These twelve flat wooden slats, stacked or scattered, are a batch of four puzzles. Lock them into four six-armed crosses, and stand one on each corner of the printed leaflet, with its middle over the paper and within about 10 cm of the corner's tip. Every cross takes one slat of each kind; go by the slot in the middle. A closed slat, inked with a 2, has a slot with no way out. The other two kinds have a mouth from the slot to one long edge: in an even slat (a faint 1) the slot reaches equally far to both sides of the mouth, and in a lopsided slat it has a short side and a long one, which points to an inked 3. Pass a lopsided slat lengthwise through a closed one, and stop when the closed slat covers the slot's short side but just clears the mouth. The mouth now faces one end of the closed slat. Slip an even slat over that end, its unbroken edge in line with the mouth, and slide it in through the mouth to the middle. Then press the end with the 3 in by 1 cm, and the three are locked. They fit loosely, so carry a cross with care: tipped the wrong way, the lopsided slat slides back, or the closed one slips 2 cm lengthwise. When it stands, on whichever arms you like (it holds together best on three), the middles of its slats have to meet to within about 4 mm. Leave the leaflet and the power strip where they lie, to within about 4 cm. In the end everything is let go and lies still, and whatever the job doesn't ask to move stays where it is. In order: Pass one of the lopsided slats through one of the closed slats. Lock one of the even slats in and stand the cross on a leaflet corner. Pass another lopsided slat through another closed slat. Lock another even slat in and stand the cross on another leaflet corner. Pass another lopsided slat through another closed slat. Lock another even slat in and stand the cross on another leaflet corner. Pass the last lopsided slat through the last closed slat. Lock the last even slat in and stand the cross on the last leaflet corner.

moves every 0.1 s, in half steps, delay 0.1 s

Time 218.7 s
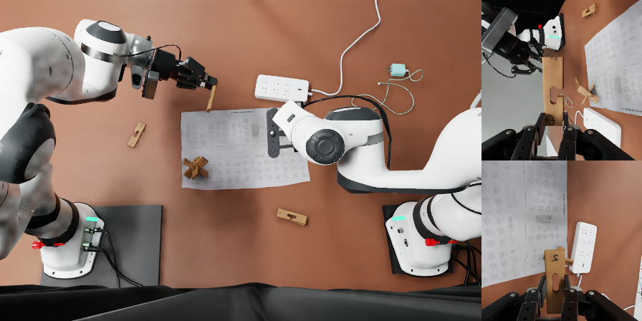C570 R538725359498584555490445583027e629605283 L484711382593532483468595506026e405612303

R464474493520470484490 L558448517497496464490
R462472493522468481490 L564448518497496464490
R466478493518472484490 L555460521499494472490
R462478491520470482490 L553466521499494476490
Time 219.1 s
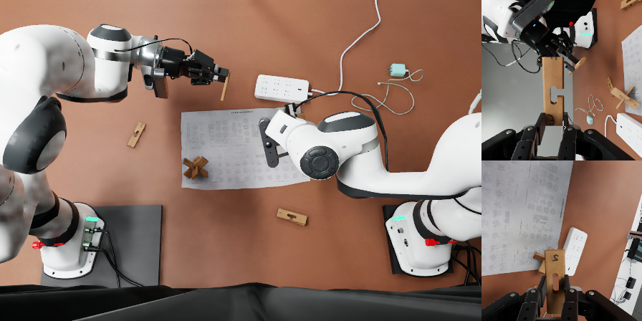C570 R535721358497578562473439575027e629605282 L493702383598512482488599501026e408614307

R458476489521468477490 L553464521499494478490
R452472487523464473490 L539468521502494482490
R446472485525462471490 L524478519502496488490
R444472485525462469490 L510486520502496492490
